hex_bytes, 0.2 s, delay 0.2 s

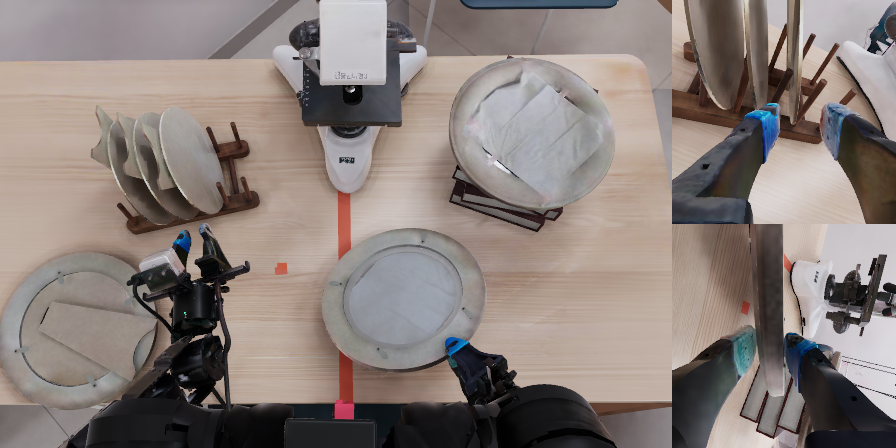R 146 886 141, -54 40 74, -23 -92 32, 19. L -213 880 307, -13 20 97, 92 -35 19, 26. Camera 998, -1 94 34, 100 1 0

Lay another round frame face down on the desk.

81176282785E80F8175DA800800800800800800BCE
